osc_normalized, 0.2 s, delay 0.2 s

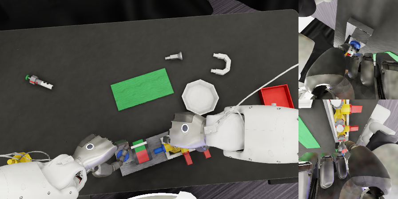R 318 -86 142, 0 0 -100, -52 -86 0, 0, tips -42 -95 190, -41 -99 190, -28 -76 99, -8 -78 92, 10 -84 81. L 296 74 78, -13 -49 -86, 96 -29 1, 0, tips -36 96 191, -36 101 191, -19 77 101, 2 79 94, 19 86 84. Camera 241 7 956, 25 -2 -97, -10 -100 0

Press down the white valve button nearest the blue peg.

[-0.003, 0.000, -0.038, 0.000, 0.000, 0.000, 1.00, 0.000, 0.000, 0.000, 0.000, 0.000, 0.000, 0.000, 0.000, 0.000, 0.000, 0.000, 0.000, 0.000, 0.000, 0.000, 0.000, 0.000, 0.000, 0.000, 0.000, 0.000, 1.00, 0.000, 0.000, 0.000, 0.000, 0.000, 0.000, 0.000, 0.000, 0.000, 0.000, 0.000, 0.000, 0.000, 0.000, 0.000]
